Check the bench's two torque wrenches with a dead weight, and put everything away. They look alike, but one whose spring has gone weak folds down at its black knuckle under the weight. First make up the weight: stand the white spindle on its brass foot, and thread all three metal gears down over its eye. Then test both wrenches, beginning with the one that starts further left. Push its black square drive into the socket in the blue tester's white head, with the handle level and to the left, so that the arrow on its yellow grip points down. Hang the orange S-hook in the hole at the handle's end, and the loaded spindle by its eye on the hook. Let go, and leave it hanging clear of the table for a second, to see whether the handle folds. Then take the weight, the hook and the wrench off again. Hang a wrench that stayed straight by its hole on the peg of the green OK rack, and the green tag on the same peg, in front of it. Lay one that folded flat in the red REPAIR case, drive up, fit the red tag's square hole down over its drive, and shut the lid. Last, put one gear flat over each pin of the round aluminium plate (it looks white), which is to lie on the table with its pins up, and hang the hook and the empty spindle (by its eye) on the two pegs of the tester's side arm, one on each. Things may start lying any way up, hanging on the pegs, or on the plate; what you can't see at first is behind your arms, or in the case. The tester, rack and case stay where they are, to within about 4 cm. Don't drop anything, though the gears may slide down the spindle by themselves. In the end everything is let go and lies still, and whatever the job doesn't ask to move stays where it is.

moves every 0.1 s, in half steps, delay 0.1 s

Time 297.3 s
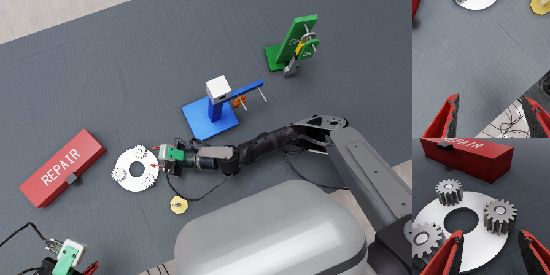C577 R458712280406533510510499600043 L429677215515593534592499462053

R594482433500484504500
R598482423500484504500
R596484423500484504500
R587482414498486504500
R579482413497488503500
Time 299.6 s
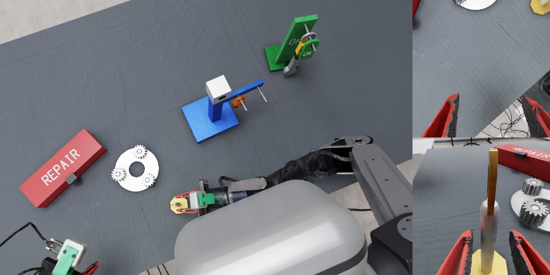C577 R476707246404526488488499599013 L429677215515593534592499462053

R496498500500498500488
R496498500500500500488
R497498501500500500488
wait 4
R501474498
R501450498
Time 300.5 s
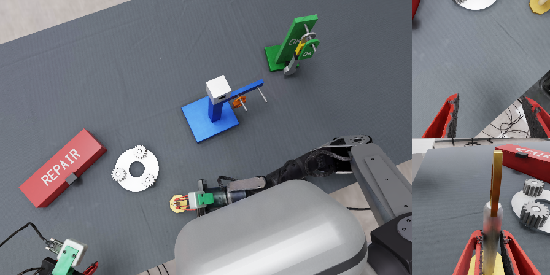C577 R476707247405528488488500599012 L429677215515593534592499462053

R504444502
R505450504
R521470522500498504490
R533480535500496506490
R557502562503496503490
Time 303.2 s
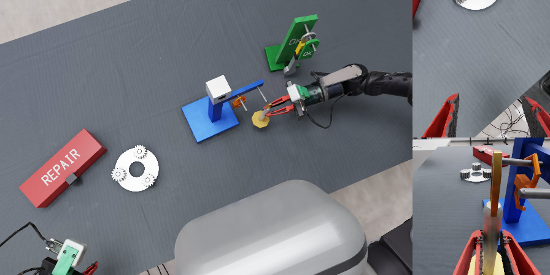C577 R539692310407526472471499596012 L429677215515593534592499462053

R500498500
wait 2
R498504504499498497490
R497510507500496496490
R497510507
R497504503
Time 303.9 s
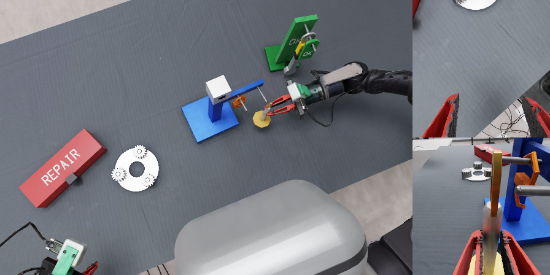C577 R540692311408527472471501596012 L429677215515593534592499462053

hold
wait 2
R494504510
R487506521
R482506527
R481504527
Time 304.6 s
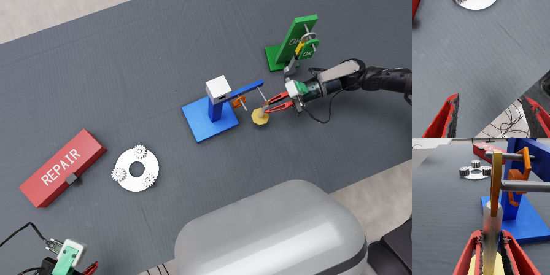C577 R538693313408527471470501595012 L429677215515593534592499462053

R484504524
R487502516
R493504508
R494506504
R497512501
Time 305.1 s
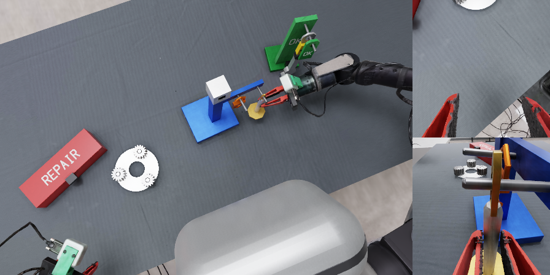C577 R536694317408528471470500595012 L429677215515593534592499462053

R498516499
R499512497
R499508497
R499504497
R499504497
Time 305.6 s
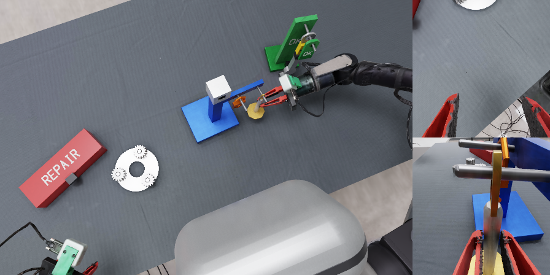C577 R536696318408527471470500595012 L429677215515593534592499462053

R499504497
R499504497
R500504500
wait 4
R498502499502498501530
R499502497502498501530
R501500498500500500523
R504502502500500500506
R505502504
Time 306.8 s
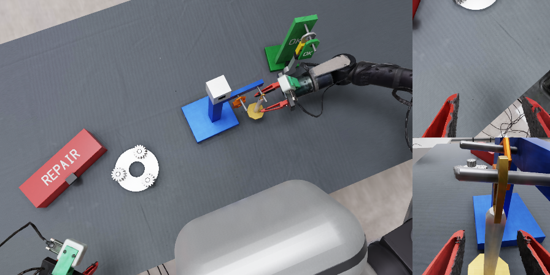C577 R535696317408527470469500595041 L429677215515593534592499462053

hold
hold
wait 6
R523492507
R547484517500502500500
R556482523
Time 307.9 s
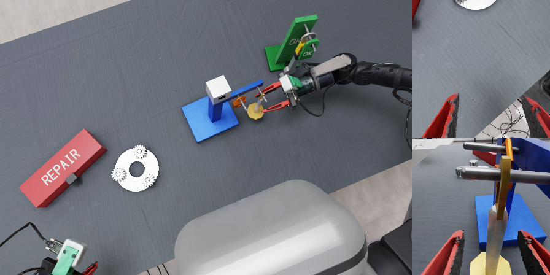C577 R538695318409526468468501595042 L429677215515593534592499462053

R559484526
R550484510503512499500
R543484496500522500500
R547484474497536497500
R555488460495548491500
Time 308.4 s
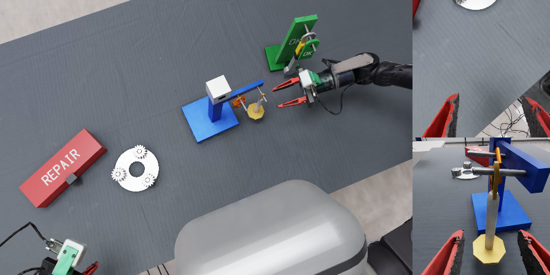C577 R547691319406525479478500598042 L429677215515593534592499462053

R561486445492552484500
R563488441488554476500
R561484436488550467500
R559482434484546461500
R559474435486536455500
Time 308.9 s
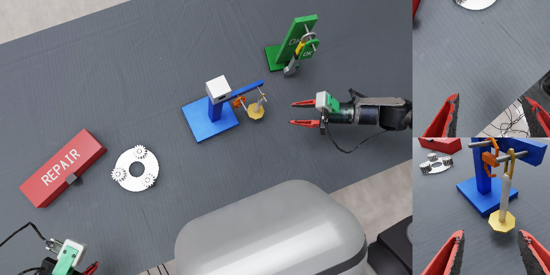C577 R559687305413546520526507596042 L429677215515593534592499462053

R558472433485530451500
R559468425483522448500
R557458424488512450500
R557458435490504451500
R552456435491496453500
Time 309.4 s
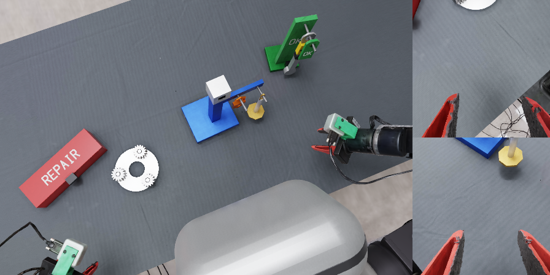C577 R572684287444580521543506590042 L429677215515593534592499462053

R539458453495492465500
R528464468500488474500
R513478488503494486500
R499486502505498498500
R498494504
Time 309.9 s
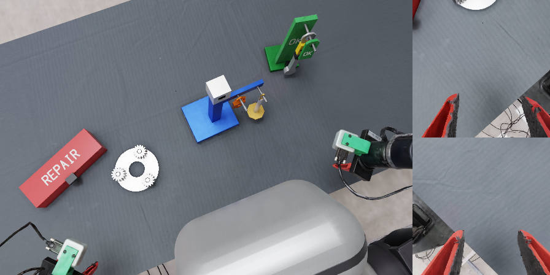C577 R581678277465593514539501592042 L429677215515593534592499462053

hold
hold
hold
hold
hold
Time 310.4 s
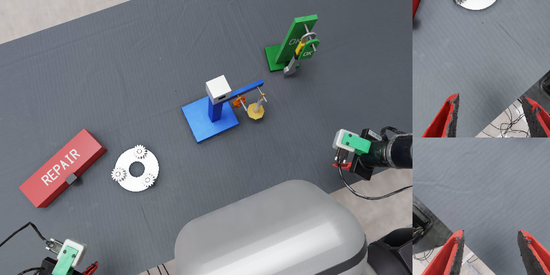C577 R581677277465593514539500592042 L429677215515593534592499462053

hold
hold
hold
hold
hold
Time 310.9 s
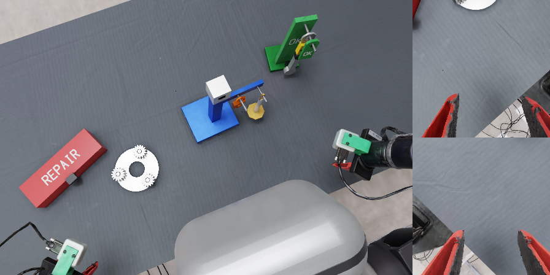C577 R581677277465593514539500592042 L429677215515593534592499462053

hold
hold
hold
hold
hold
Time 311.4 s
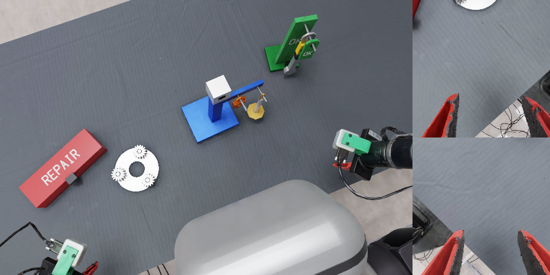C577 R581677277465593514539500592042 L429677215515593534592499462053

done
